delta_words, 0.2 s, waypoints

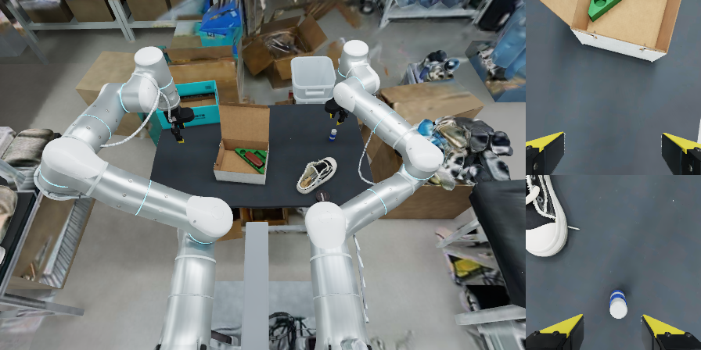R 360 1082 1014, 0 100 0, -46 0 89, 49. L -409 996 857, 0 100 0, 12 0 -99, 85. Camera 1266, -2 85 53, 100 2 0

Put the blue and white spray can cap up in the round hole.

R right 4 down 4 away 3 tipaway 0 close 1 L tipaway 0 open 1
